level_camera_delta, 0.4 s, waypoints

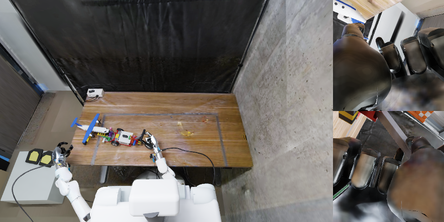R -173 1224 574, -95 -12 30, -29 -6 -96, 11, tips -24 -151 235, -24 -171 237, -7 -144 142, 13 -146 138, 32 -150 128. L -693 1230 508, 24 58 78, -95 -1 30, 29, tips -33 150 231, -34 188 233, -12 152 144, 5 158 133, 24 162 123. Camera 1373, 2 83 55, 100 -2 0

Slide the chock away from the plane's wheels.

R500500500500500500489t500501500i500501500r500500500l500500500 L540551511501492498499i500500500m500500500
